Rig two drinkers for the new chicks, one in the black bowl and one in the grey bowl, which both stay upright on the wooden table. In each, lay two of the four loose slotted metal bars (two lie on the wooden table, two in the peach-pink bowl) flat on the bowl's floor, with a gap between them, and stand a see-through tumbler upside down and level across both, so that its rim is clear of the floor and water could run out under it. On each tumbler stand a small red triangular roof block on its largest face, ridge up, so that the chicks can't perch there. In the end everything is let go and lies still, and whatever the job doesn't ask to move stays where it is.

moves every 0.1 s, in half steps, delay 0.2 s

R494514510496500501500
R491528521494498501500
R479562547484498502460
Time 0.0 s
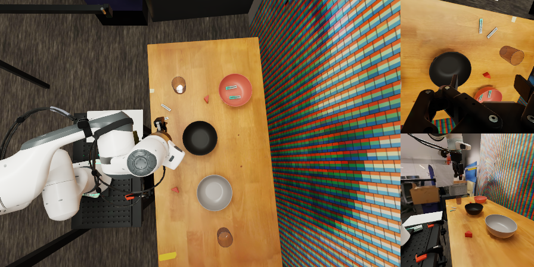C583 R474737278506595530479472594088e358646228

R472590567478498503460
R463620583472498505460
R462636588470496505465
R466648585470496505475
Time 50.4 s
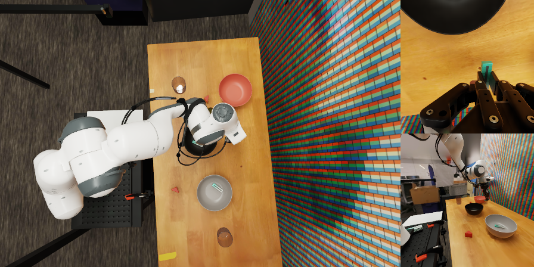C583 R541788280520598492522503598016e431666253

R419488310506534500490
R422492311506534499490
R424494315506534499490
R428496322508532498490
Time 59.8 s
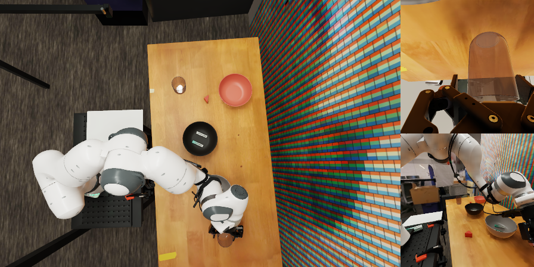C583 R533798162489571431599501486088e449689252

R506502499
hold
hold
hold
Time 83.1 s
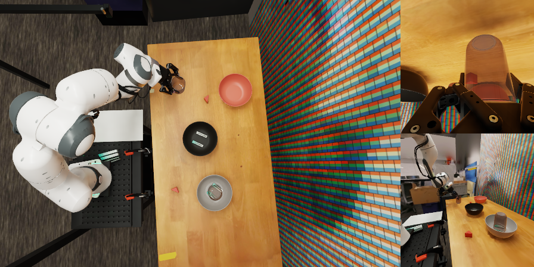C583 R481793343554583483528501596068e409662273

R503500462537518590490
R500510467543520588490
R499514473544520586490
R501520479546520583490
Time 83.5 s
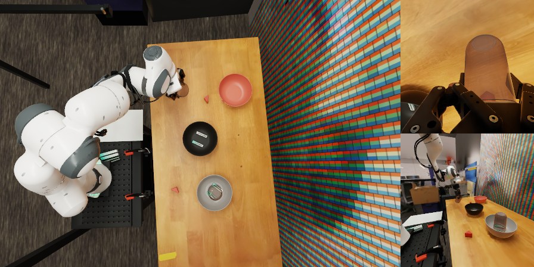C583 R481793335508599494540503592068e416660262

R505524488547520581490
R509528496548520575490
R514530499548520568490
R516530504546518559490
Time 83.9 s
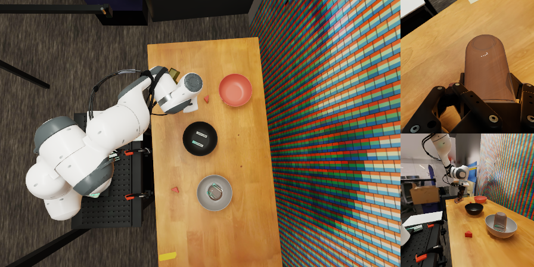C583 R479795327468594515550503586068e427664253

R518530506542516551490
R517536512532512537490
R517544516525508525490
R516540521516506515490
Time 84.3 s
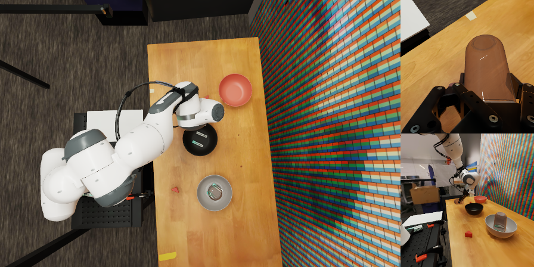C583 R479801324447578534557503582068e439672247

R512534522512504507490
R513518519509502504490
R517506516509502502490
R520500514506502500490
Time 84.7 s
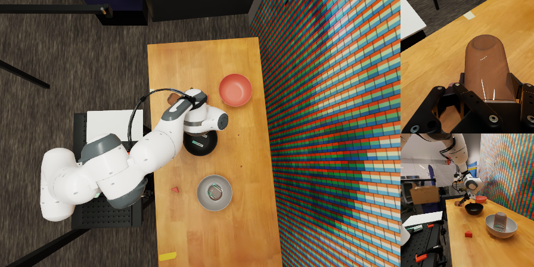C583 R478807325443573538558503582068e444678245

R519498510506502500490
R517500508506502500490
R517500508506502500490
R514502507
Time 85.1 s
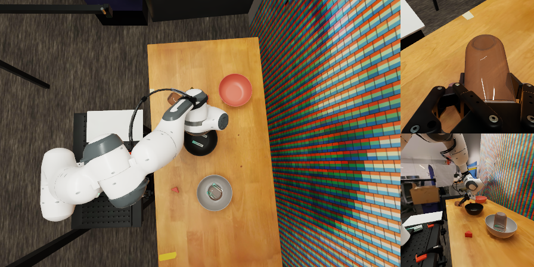C583 R479807326443573539558502582068e445679245

R511502503
R506502499
R503500495
R501500496
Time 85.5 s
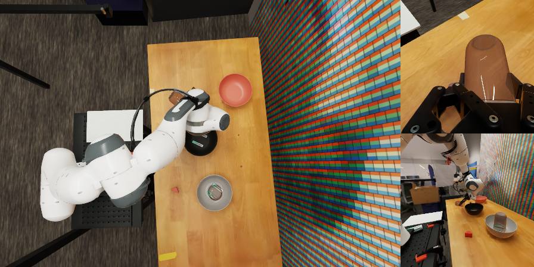C583 R480807327443571541559500581068e446680245

hold
hold
hold
hold
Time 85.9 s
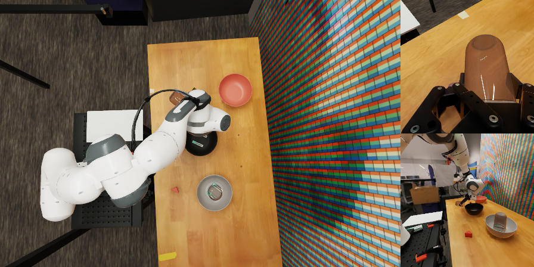C583 R481807327443571541559500581068e446681245

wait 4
R498498499498500499520
R498498499498500499520
R498498499498500499520
R498498499498500499514
R498500499494500491505
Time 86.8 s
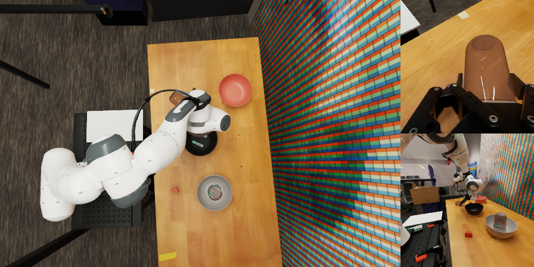C583 R481807327443571541559500581082e446681245

R496500499488500484500
R496502499476500469500
R493504498466502455500
R491502496457500445500
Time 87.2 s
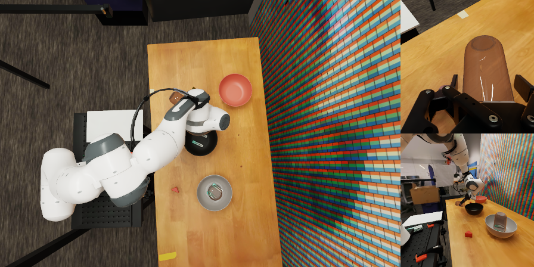C583 R481807327446574539559499581088e443678248

R486498493454500439500
R485494491451500438500
R486494487453502438500
R490494486455502437500
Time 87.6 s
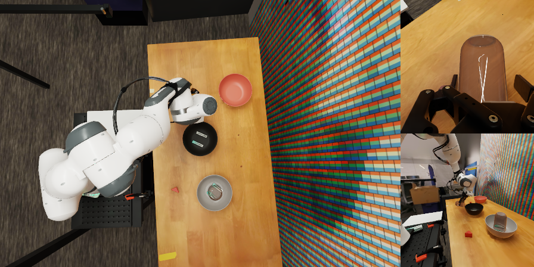C583 R480808329468592522558501582088e434670256

R491496488458502438500
R492496492460502438500
R491498496462502439500
R489498499462500439500
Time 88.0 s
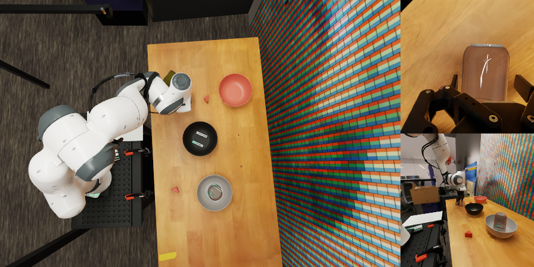C583 R480808328499600498558503581088e420664266

R490500502463500441500
R490502502463500441500
R492504502461500442500
R497510505461498444500
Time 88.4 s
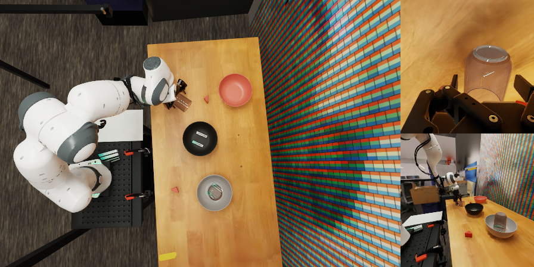C583 R478806328528593478559501580088e408664276

R504516509464498447500
R509520512470496456500
R512522514477496465500
R516522513484496477500
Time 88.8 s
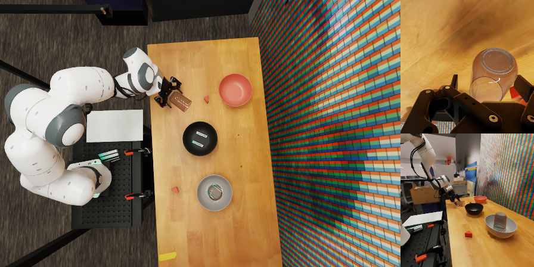C583 R476804327550577461560501580088e400666284

R515522511491496488500
R515520509494496493500
R512518507497496497500
R508518506497494497500
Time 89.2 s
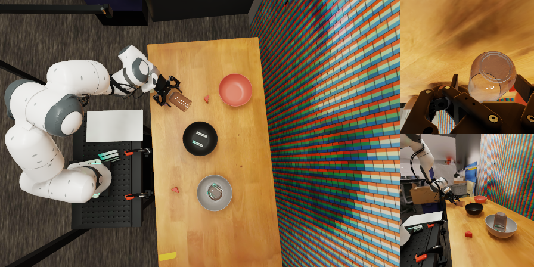C583 R477805328556571457561500579088e397670289

R504520507497494497500
R502520508
R498518509
R496512509
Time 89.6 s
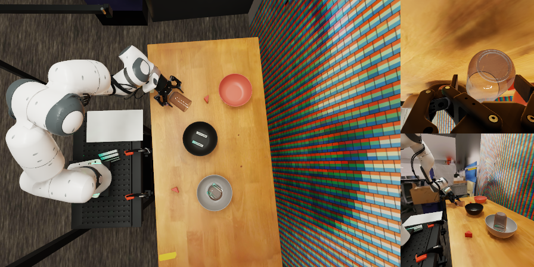C583 R478806328558569457560500580088e397671290

R496506507
hold
hold
R500496498
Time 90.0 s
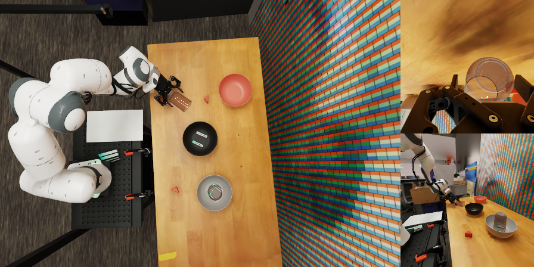C583 R478808329559569457559500581088e397672291

R499496496
R499496496
R499496496
R499496496
R499498496
R499498496
R499498496
R500498498
hold
R498500499
R496500499
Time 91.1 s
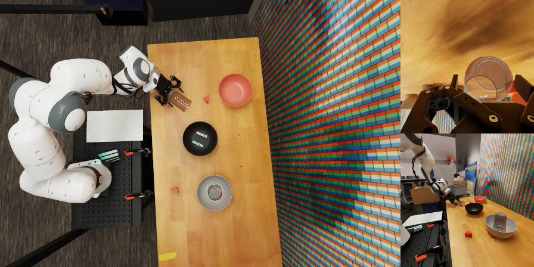C583 R478807329559569457559500581088e397672291

R496500499
hold
hold
hold
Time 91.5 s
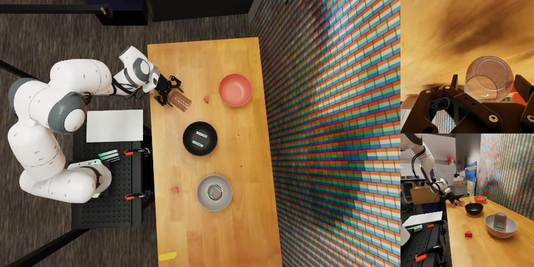C583 R478807329558569457559500581088e397672291

hold
hold
R502500500500500502460
R502500500500500500460
R500500500500500500460
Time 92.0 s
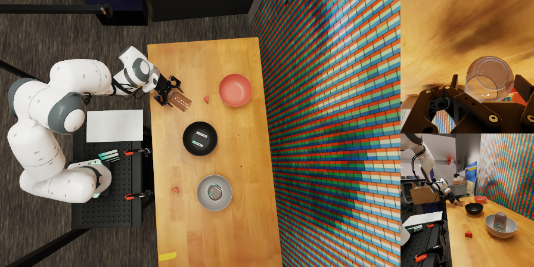C583 R478807329558569457559500581086e397672291

R500500500498500500460
R500500500498500500460
R500500500498500500460
R500478500498500500460
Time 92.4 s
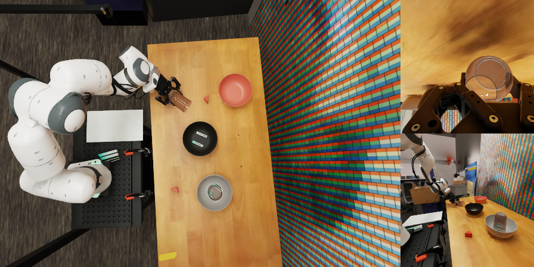C583 R478807329558569458559500581065e397672290

R500456500
R510416481510506514490
R519382460520514530490
R529372429537524548490
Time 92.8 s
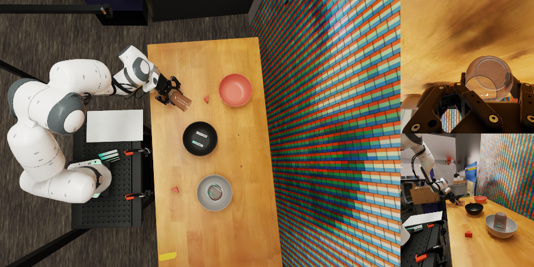C583 R478804329558570458559499581065e398668286

R537374410551528562490
R539394400562530567490
R536412396569530567490
R533432403574530564490
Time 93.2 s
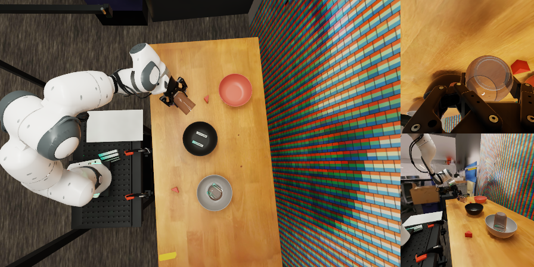C583 R486787319531590468570501572065e402657270

R531446412575530560490
R535460419578532555490
R540468422579532552490
R542476428579530550490
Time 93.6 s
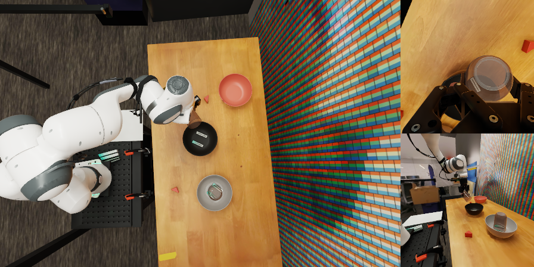C583 R493776302498600503581500559065e405651252

R549478434578530546490
R558490442574528541490
R565506447571526536490
R559544463554520528490
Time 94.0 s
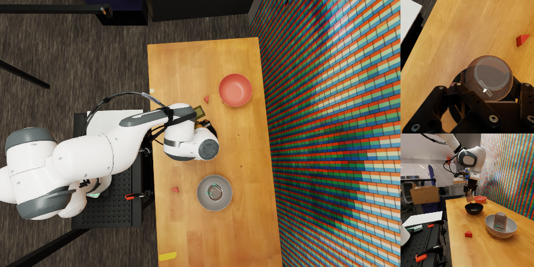C583 R497771288479587544589500545065e411651244

R550576477540514519490
R537596499522506513490
R526604514511502510490
R519592520506500507490
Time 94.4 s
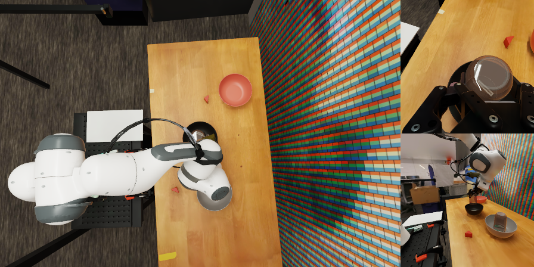C583 R502778280476572565593499536065e422657242

R517580518
R519562512
R522550505
R521534503
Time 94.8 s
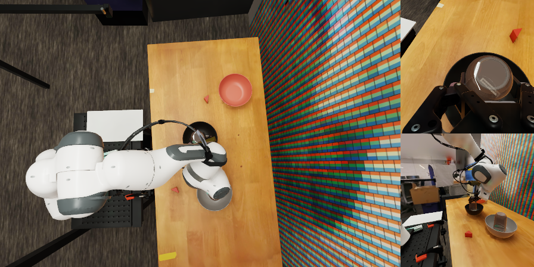C583 R501789282473570566593500538065e429662245

R524522504
R522516505
R522514507
R522514505
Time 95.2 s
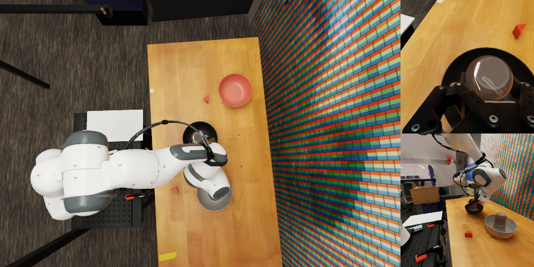C583 R501792282473570566593500538065e431664245

R520514505
R517514504
R513512503
R508508500
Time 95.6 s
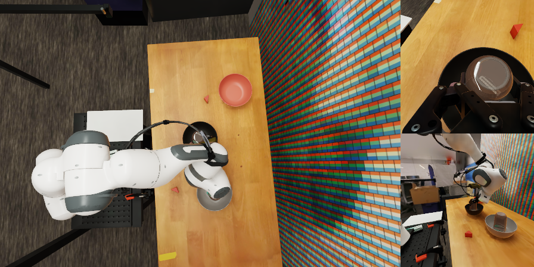C583 R503792282474570567593500537065e432665245

R504502499
hold
R498494500
R496494501
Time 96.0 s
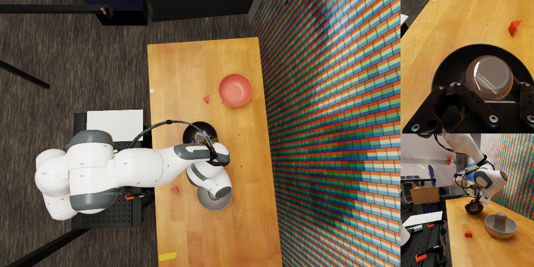C583 R504794282474570567593500536065e434666246

R496494499
R496494499
R496494499
R496494499
R496496499
R496496499
R496494499500500500523
R496494499500500500523
R496496499500500500523
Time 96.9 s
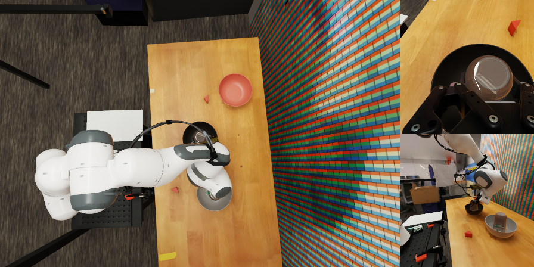C583 R505794282474570567593500536065e434666246

R494496500500500500517
R499480486500500500508
R503462472
R516422450496498501500
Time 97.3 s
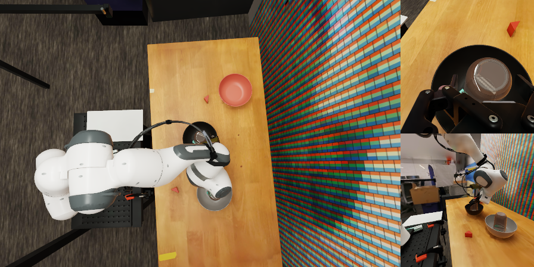C583 R505793282474570567593500536088e433665245

R524390430494494500500
R521404478472476488500
R516432531453458477500
R505474594440444468476
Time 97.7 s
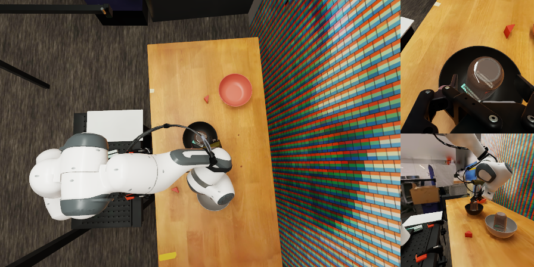C583 R507781275474571565593500538088e428662244

R503506635432436459476
R501528650434434451479
R504538646439434445489
R508542636446436439500
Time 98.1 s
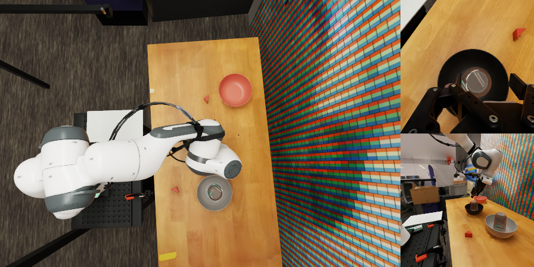C583 R506776289473591532578501562066e420658250

R509542628451436438500
R509546628459436434500
R508550632463436433500
R509556628469440436500
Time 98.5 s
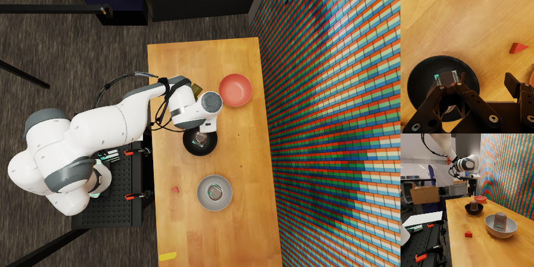C583 R506781310498600501555500584064e414658261

R510560621474444438500
R514556596482454453500
R517552574487464464500
R520536547492476477500
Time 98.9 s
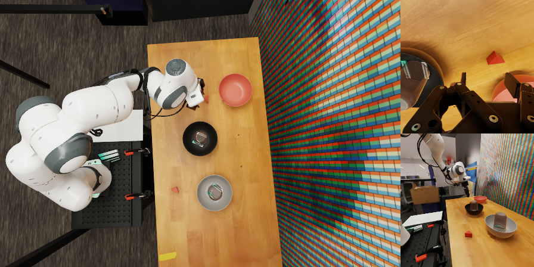C583 R505787327529595491531500595064e409661271

R521522528494484485500
R519510520496488491500
R517504518496490493500
R513504519499490494500
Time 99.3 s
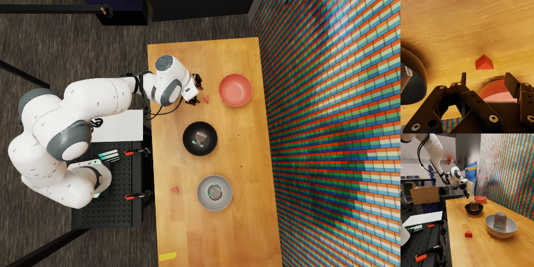C583 R505791330537593491525500597064e408663276

R510506522499490494500
R507508521497492495500
R506510515497494497500
R506508509
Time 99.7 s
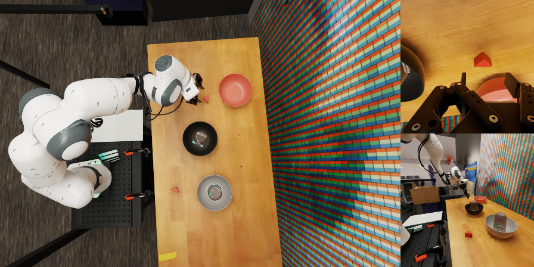C583 R506791332539592492522500598064e408664277

R507504502
R505500497
R503496495
R500496498
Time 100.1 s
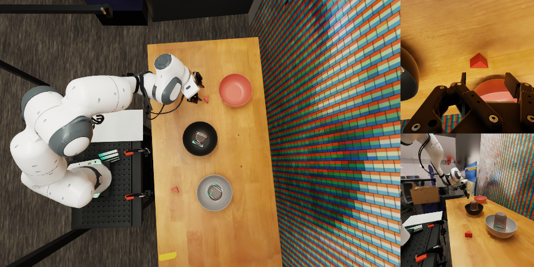C583 R507792333540591491520501598064e408665279

R498498499
R496498499
R496498499
R496498499
R496498499
R496498499
R496498499
R502508500
R509520502
R516540500
R522560499
R529574499
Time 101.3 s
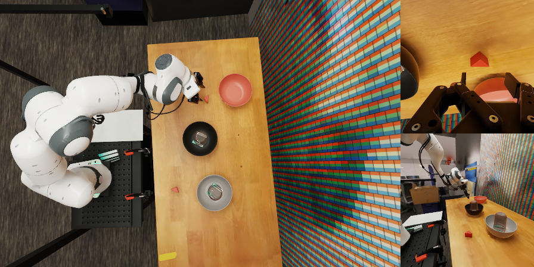C583 R508793333540591491521501598064e409667280

R532578502500498502500
R533574506
R531566507
R525556508
